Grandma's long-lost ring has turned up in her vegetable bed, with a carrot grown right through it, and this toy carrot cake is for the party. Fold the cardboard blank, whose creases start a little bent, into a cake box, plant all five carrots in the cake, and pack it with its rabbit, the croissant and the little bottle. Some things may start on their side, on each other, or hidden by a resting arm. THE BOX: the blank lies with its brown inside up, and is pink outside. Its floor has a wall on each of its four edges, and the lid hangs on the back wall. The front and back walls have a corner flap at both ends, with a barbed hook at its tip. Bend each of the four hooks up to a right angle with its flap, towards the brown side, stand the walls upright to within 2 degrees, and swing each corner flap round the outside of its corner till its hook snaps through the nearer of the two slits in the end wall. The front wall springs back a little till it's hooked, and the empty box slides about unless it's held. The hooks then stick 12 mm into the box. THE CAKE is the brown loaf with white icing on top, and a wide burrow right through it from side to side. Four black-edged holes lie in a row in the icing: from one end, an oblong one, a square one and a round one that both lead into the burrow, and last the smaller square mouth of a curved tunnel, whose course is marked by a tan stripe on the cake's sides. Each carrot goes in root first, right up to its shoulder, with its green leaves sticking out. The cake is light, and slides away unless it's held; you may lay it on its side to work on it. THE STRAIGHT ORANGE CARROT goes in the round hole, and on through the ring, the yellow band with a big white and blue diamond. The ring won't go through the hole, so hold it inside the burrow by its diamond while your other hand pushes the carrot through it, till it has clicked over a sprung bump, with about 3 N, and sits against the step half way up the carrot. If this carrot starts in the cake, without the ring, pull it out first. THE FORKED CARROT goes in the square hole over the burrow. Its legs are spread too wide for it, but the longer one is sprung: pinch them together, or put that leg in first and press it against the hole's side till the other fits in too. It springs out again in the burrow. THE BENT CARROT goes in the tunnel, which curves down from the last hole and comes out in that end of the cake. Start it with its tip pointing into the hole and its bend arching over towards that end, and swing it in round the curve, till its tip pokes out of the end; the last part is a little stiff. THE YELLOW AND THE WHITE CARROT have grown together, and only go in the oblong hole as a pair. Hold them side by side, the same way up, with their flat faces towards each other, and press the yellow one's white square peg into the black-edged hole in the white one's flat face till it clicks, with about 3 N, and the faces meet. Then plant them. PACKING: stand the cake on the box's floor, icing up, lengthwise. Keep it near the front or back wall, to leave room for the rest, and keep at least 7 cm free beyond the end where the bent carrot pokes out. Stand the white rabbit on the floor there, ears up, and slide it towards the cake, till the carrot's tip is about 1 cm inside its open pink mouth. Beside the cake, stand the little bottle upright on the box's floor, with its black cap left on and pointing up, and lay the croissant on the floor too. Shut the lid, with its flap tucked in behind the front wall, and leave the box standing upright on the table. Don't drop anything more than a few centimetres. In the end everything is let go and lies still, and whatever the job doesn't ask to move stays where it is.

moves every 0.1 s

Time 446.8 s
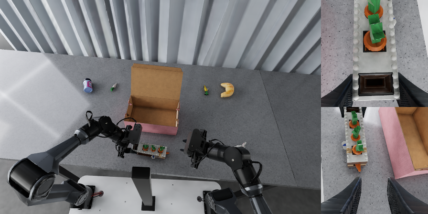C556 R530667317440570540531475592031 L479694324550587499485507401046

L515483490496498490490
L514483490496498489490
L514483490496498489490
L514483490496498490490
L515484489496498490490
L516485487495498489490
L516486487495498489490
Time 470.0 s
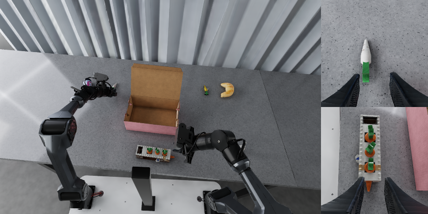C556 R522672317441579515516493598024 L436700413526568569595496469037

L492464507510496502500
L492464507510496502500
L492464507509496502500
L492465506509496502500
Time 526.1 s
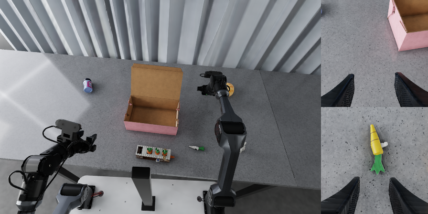C556 R576697411505590543599499490035 L435665325518566573597501475049

R505458511513501500500
R505458511513501500500
R504459510512501500500
R504459510513501500500
R504459510513501499500
R504459510512501499500
R504459510512501499500
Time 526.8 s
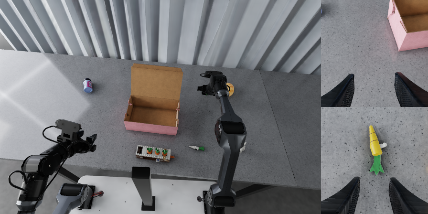C556 R576697411506590544599499489035 L435665325518566573597501475049

R504459510512500500500
R503459510512500500500
R503459510512500500500
R503459509512500500500
R504459509512500500500
R504459509512500500500
R503459509512500500500
R503459509512500500500
R503459509512500500500
R503459509512500500500
R503459509512500500500
R503462509511500500500
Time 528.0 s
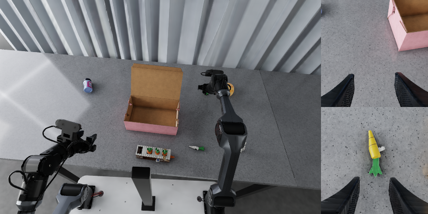C556 R577693412506588547599499489035 L435665325518566573597501475049

R502470507509500500500
R501483504506500500500
R500492503503500500500
R500494502
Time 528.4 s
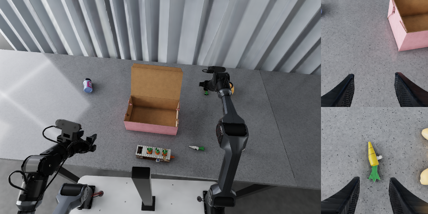C556 R577688413506586551599500489035 L435665325518566573597501475049

R500495502
R500495502
R500495502
R500495501
R501495501
R500495501
R500495502
R500495502
R500495501
R500496501
R500496501
R500496501
R500496501
R500496501
R500496501
R500496501
R500497501
R500498501
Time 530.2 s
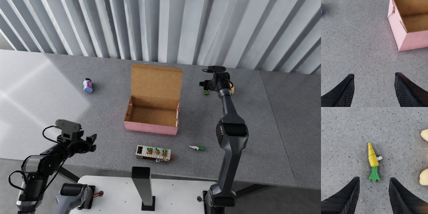C556 R577688414506585552599500489035 L435665325518566573597501475049

R500498501
R501501501
R500505502
R501514504501500500500
R501524504501499500500
R501532504
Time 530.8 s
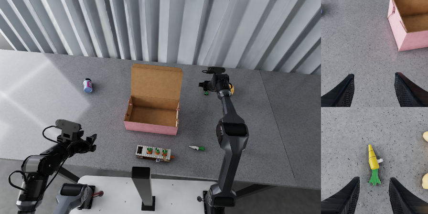C556 R577691415506584554599500489035 L435665325518566573597501475049

R501536505
R501537505499498499500
R501539505
R501533503
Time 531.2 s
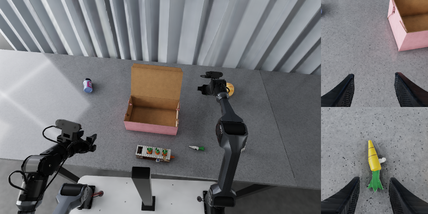C556 R577700416505584554600500491035 L435665325518566573597501475049

R501526502
R502517501
R502511500
R502509499499499500494
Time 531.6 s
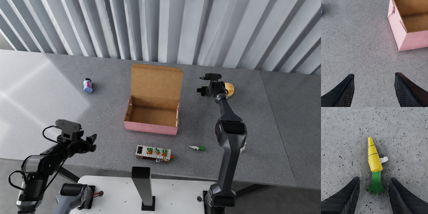C556 R577703417505584555600500491034 L435665325518566573597501475049

R501509499499499500494
R501509499499499500488
R500508499499500500488
R500508499498500500488
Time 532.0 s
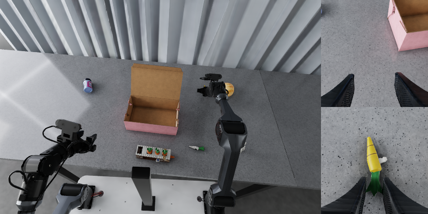C556 R578704417505583555600500492018 L435665325518566573597501475049

R500508498498500500489
R500508498498500500491
R500508498498500500492
R500510497497500500494
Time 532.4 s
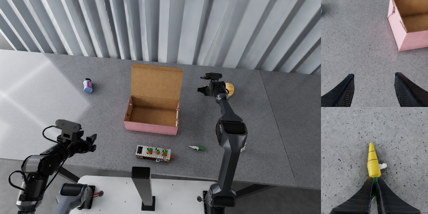C556 R578702418505583556600500491002 L435665325518566573597501475049

R499512496497500500500
R498512496497500500500
R498511496
R498511496
R498511497497499500500
R498511496497499500500
R498511496
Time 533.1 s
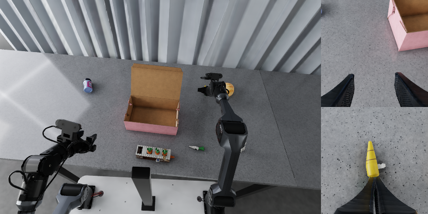C556 R578702418505583556600500492000 L435665325518566573597501475049

R498511496
R498508496
R498505496
R498491496
R498476496
R498473497
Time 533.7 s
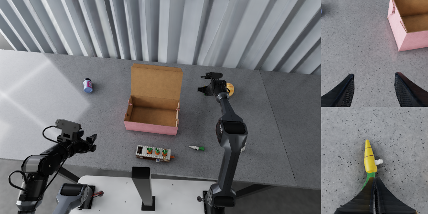C556 R578700416505585553600499492000 L435665325518566573597501475049

R498473499
R498482500
R498487500
R498489501
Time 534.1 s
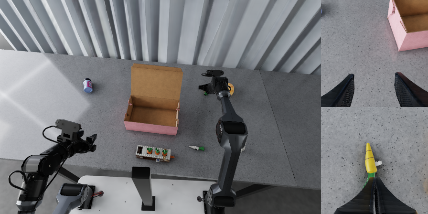C556 R578697416505585552600499492000 L435665325518566573597501475049

R498490501
R498490501
R498491501
R498491501
R498491501
R498491501
R498492501
